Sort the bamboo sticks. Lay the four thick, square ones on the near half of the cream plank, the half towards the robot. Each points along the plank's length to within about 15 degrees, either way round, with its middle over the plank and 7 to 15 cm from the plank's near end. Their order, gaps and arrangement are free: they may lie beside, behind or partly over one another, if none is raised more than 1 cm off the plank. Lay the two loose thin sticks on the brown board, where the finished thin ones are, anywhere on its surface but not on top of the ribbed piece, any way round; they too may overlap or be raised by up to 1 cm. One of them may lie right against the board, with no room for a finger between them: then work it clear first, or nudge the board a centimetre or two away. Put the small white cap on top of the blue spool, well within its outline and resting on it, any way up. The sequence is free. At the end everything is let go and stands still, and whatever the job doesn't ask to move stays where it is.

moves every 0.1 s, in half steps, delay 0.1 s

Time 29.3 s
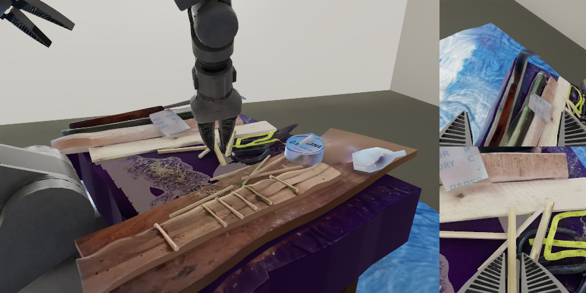C524 R493586441502588547597486522018e455458343 L397527476565564541573463443119e283490390

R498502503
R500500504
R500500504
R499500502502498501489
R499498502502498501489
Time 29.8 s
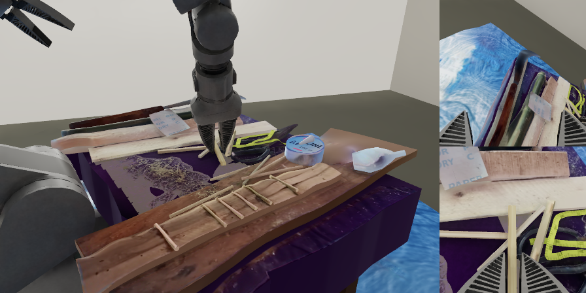C524 R493587441502588547596486522015e454459343 L397527476565564541573463443119e283490390

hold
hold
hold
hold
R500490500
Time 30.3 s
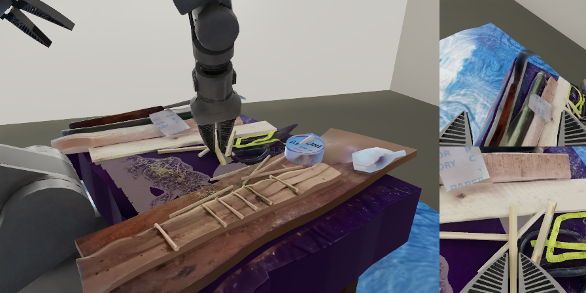C524 R493587441501588547596486523010e454459343 L397527476565564541573463443119e283490390

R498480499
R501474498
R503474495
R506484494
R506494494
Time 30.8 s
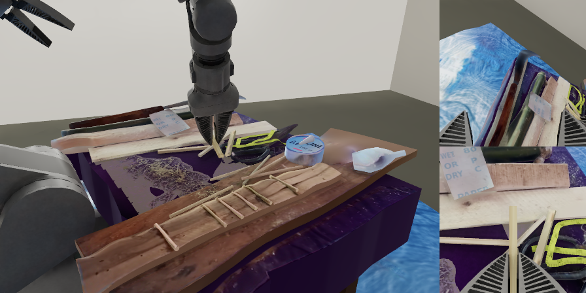C524 R491582442501588548596486524010e456455342 L397527476565564541573463443119e283490390

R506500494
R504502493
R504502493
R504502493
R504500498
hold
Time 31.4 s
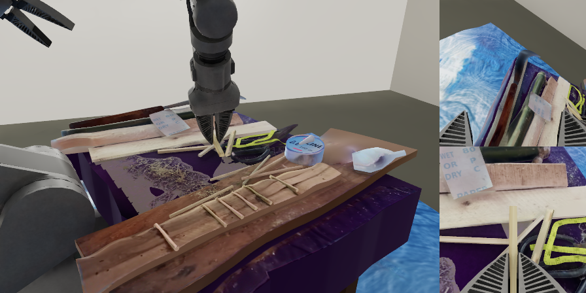C524 R492582441501588548596486523010e457454341 L397527476565564541573463443119e283490390

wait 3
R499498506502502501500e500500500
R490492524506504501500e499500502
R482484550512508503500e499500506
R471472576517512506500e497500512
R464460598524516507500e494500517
